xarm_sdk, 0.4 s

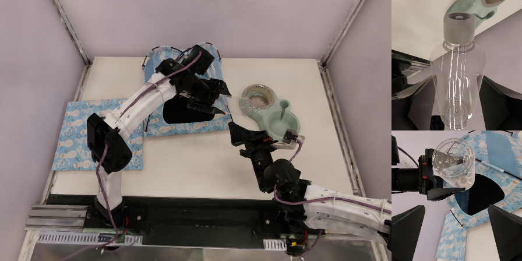R 223 -109 260, 97 22 10, 20 -51 -84, 88. L 329 -59 245, 24 -48 -84, 85 -31 42, 57. Camera -181 8 945, 50 3 -87, 3 -100 -1
right.set_servo_cartesian([223.5, -108.9, 260.3, -82.9, -32.6, -81.3])
right.set_gripper_position(844)
left.set_servo_cartesian([328.8, -59.1, 245.1, 153.4, 19.6, 60.1])
left.set_gripper_position(542)

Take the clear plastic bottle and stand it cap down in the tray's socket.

right.set_servo_cartesian([274.3, -99.9, 271.0, -85.8, -36.0, -87.7])
right.set_gripper_position(850)
left.set_gripper_position(399)
